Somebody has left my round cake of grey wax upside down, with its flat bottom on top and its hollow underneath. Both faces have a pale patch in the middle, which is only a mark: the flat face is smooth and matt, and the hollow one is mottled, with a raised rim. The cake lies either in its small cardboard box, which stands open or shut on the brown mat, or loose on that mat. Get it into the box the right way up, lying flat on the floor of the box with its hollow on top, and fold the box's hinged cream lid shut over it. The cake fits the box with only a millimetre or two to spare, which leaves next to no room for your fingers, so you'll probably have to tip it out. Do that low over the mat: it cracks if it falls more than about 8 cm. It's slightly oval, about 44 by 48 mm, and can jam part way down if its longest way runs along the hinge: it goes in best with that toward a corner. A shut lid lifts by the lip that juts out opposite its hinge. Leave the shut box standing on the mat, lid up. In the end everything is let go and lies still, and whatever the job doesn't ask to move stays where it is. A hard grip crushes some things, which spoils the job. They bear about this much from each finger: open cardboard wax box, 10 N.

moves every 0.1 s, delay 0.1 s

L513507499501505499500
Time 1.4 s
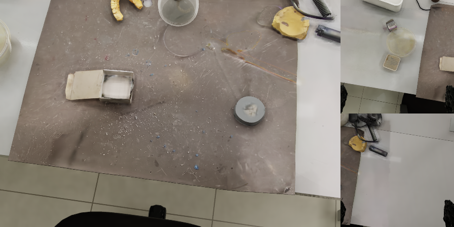C569 R587610324499588548600501501094 L410610326498588548600501502094

L527515498502511498500
L536518497503514498500
L540513498506516497500
L541509501509517496500
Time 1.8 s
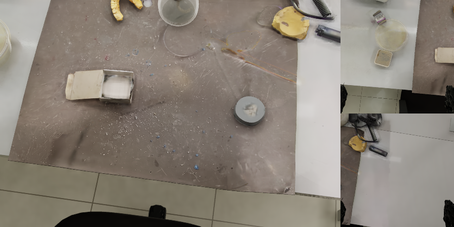C569 R587610324499588548600501501094 L417618324503590544600500492094

L540509502509517495500
L542511502509517494500
L543510503509518494500
L543509502509518494500
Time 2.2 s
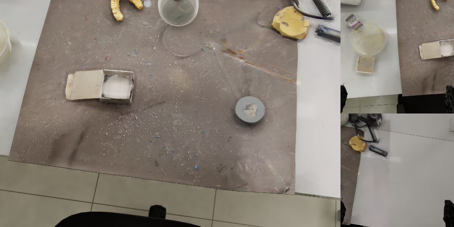C569 R587610324499588548600501501094 L429625323513589545597498476094

L544509503509518494500
L544509503509518494500
L543509502509518494500
L544509502509518493500
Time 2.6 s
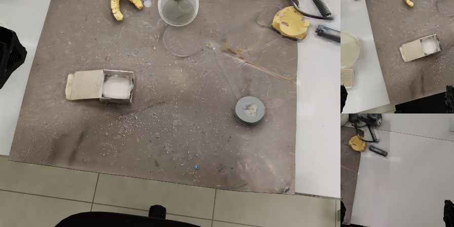C569 R587610324499588548600501501094 L443633322525587543590496457094

L545509502509518493500
L544507502509518492500
L545507502509518492500
L546509502508519492500
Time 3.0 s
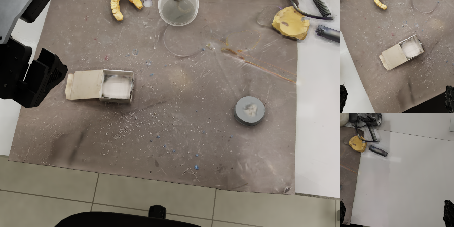C569 R587610324499588548600501501094 L453639322533585541583495444094

L546510502507519492500
L547512502507519493500
L547515502506519493500
L547514501506519493500
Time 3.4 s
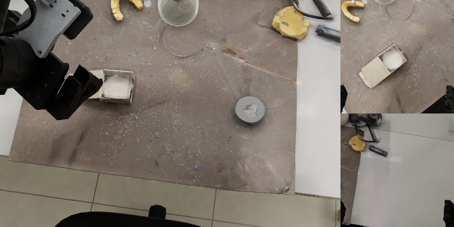C569 R587610324499588548600501501094 L467646321544582537570494429094

L547514502506519492500
L548514501506520492500
L548513500506520492500
L548513499506520492500
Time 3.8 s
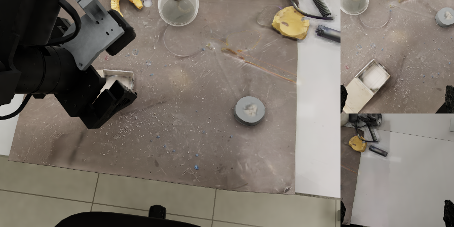C569 R587610324499588548600501501094 L479653321552580530557494418094

L549513498506520492500
L547513498506520492500
L548515497505520492500
L548514497505521492500
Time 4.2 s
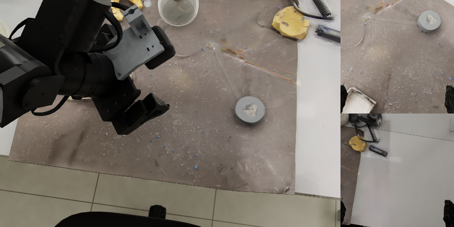C569 R587610324499588548600501501094 L491660321559577523542494410094

L547513497505521492500
L549510497506521491500
L552504500507521489500
L551500501507520488500
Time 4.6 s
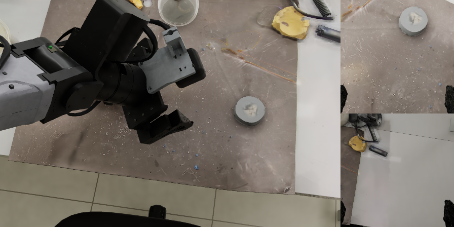C569 R587610324499588548600501501094 L501669319562577513528494404094

L540495502506516490500
L535495500505514491500
L532495499504513491500
L531497499504512492500
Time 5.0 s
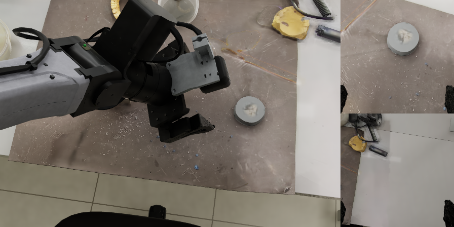C569 R587610324499588548600501501094 L510672319567574508515496401094

L528498498503511493500
L525496498503510493500
L523495499502509493500
L521495498502509494500
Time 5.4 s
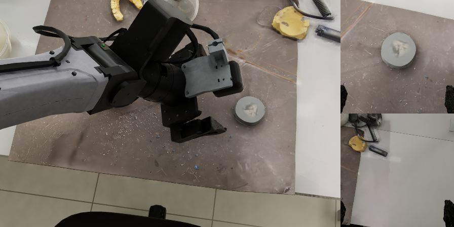C569 R587610324499588548600501501094 L515674319569572504509497400094

L520496498502509494500
L520496497502509494500
L519496498501508494500
L517495498501507495500
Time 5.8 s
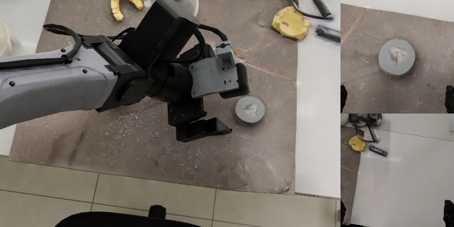C569 R587610324499588548600501501094 L518676319570572501504498400094

L514493498501506495500
L512492498501505495500
L511493497500505495500
L511493497500504495500
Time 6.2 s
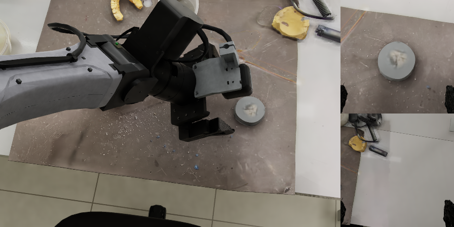C569 R587610324499588548600501501094 L519676319570571501503499400094

L511493498500504495500
L510494498500504496500
L507496499500503497500
L503498499
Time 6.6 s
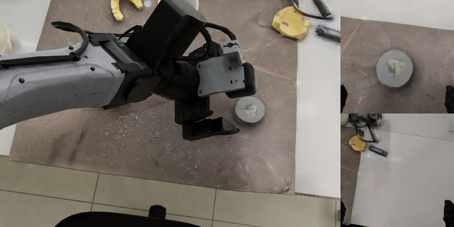C569 R587610324499588548600501501094 L521674319573569499500499400094

hold
hold
hold
hold
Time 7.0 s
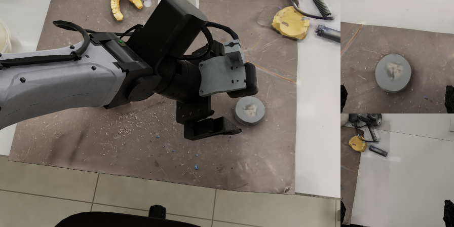C569 R587610324499588548600501501094 L522674319573568498498499400094

L508505501500499494495
L515508501500500486495
L513508499500500488500
L511511496498499487495
L512507498498499486495
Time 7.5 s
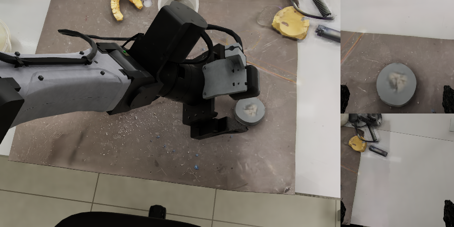C569 R587610324499588548600501501094 L526677319580560498497501400087

L512505498498499486500
L507508498498498491495
L503506498498498494495
L501506498498498497495
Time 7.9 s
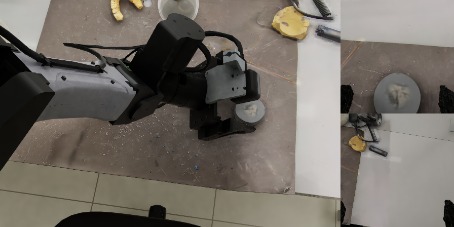C569 R587610324499588548600501501094 L529679320586552499497503400081

L498507497497498499500
L496511496496498500495
L495513495496498501495
L495516495496498501500
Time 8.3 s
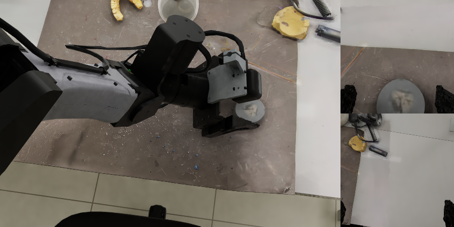C569 R587610324499588548600501501094 L530679321587549499497504400075

L495514495496498501500
L495511495496498501500
L495508495496499501495
L495507495496499502495
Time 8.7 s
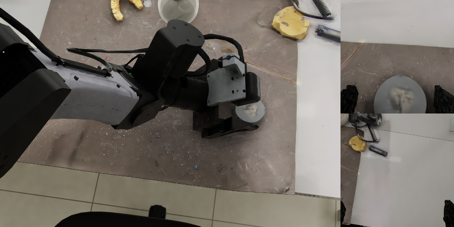C569 R587610324499588548600501501094 L530681320587549499497504400072

L494507495496498502495
L495507496497498502495
L496505498497499501495
L499500501499499500495
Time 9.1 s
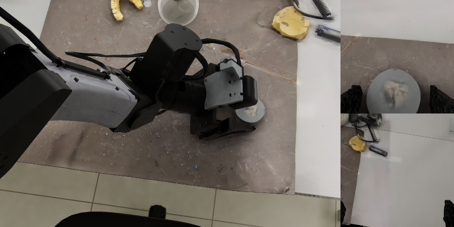C569 R587610324499588548600501501094 L529683319587550498498501400064

L500499501500499500495
L500499501500500500495
L500500501501500500495
L500500501501500500495
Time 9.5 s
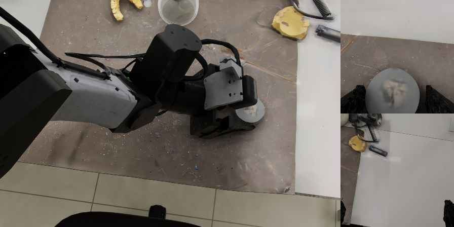C569 R587610324499588548600501501094 L529683319587550498498500400056

L500500501501500500495
L500500501501500500495
L500500501501500500495
L500500501501500500495
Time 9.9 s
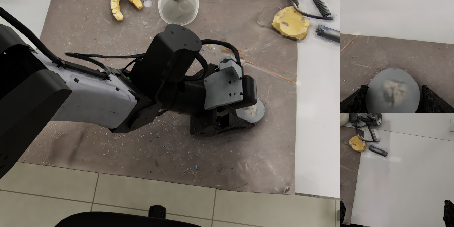C569 R587610324499588548600501501094 L529683319587549498498500400049

L500500501501500500495
L500500501501500500495
L500500501500500500495
L500500501500500500495
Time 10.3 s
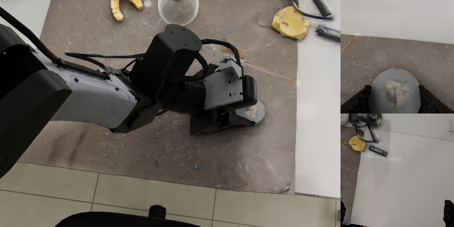C569 R587610324499588548600501501094 L529683319587549498498500400045

L500500501500500500495
L500500501500500500508
hold
hold
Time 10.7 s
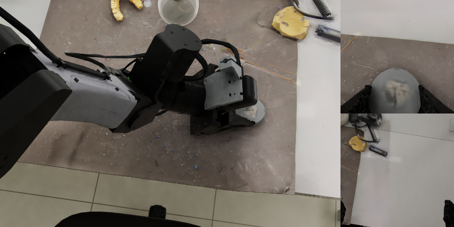C569 R587610324499588548600501501094 L529683319587549498498500400044

hold
L498489501500500501500
L497477501501501502500
L492476502501504509500
L488475502502508516500
L485475504504510521500
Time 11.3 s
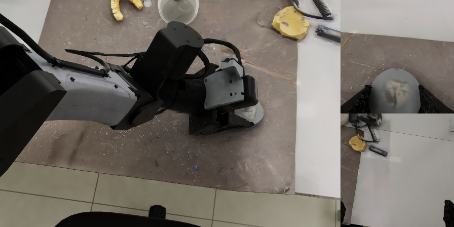C569 R587610324499588548600501501094 L529681319583555495495499400044

L479479504505511524500
L471486502505511527500
L466491499504511529500
L464492498505511529500
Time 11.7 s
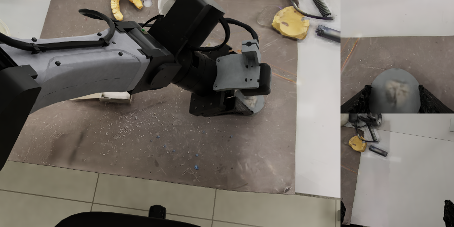C569 R587610324499588548600501501094 L526676322570571490483503401044

L463494498505511530500
L462499497505512531500
L462503496505512532500
L460508494505512533500
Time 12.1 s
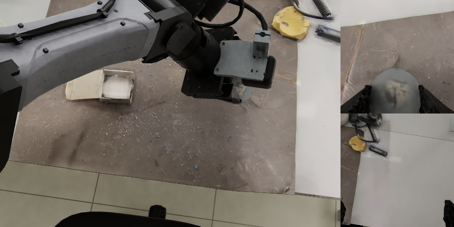C569 R587610324499588548600501501094 L522671325555583492474507404044

L458509492505512533500
L460507491506512533500
L462504492507512532500
L462503494508512532500
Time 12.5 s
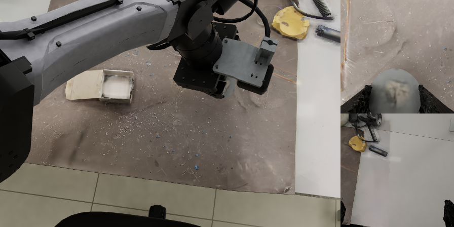C569 R587610324499588548600501501094 L515672327532595495463508408044

L461502495509512531500
L460502497510512531500
L460501498511512531500
L461499500512512530500
